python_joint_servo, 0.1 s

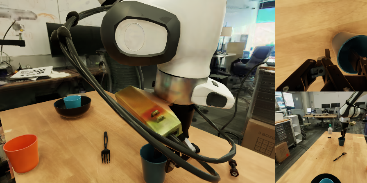R joints -25 29 -7 -115 16 140 -34, 509 -292 88, 1 14 -99, 18 97 14, 35. Camera 265 -474 351, 64 71 -31, 75 -67 1
arm.servo_j([-0.430, 0.499, -0.130, -2.010, 0.287, 2.443, -0.593])
arm.gripper.move(0.035)

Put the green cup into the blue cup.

arm.servo_j([-0.427, 0.512, -0.131, -2.011, 0.284, 2.469, -0.592])
arm.gripper.move(0.034)
